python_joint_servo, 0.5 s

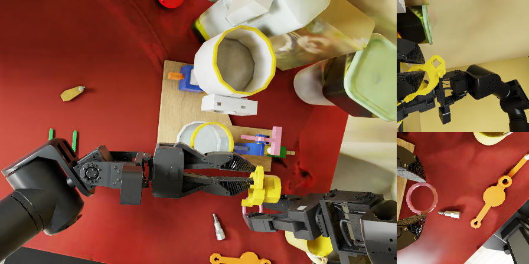R joints 59 -153 -33 -103 46 -39 -1, 352 -126 80, -15 27 -95, -58 76 31, 55. L joints -23 42 -55 -89 44 -40 -36, 409 -10 239, 22 -93 29, -95 -27 -16, 10. Camera 366 336 868, 12 -35 -93, 28 -89 37
right.servo_j([1.027, -2.675, -0.572, -1.790, 0.798, -0.681, -0.013])
right.gripper.move(0.055)
left.servo_j([-0.395, 0.737, -0.963, -1.552, 0.766, -0.689, -0.636])
left.gripper.move(0.010)

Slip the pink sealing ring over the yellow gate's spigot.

right.servo_j([1.100, -2.537, -0.692, -1.521, 0.902, -0.883, -0.505])
right.gripper.move(0.015)
left.gripper.move(0.000)
